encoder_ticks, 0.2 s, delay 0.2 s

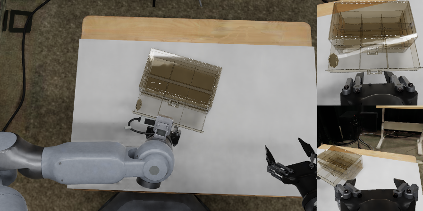R joints -117 72 70 136 25 -33 -37, 300 -322 245, 78 22 -58, 26 -97 -2, 90. L joints 18 -63 59 -113 -104 14 -81, 366 -22 90, 45 -11 -88, -24 -97 0, 49. Camera 158 -6 1263, 22 1 -98, 3 -100 0
722,2866,2847,3595,2328,1672,1631,90,2248,1337,2716,767,861,2210,1128,49

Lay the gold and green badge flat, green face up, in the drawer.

722,2866,2847,3595,2328,1672,1631,90,2248,1331,2709,749,850,2191,1092,50
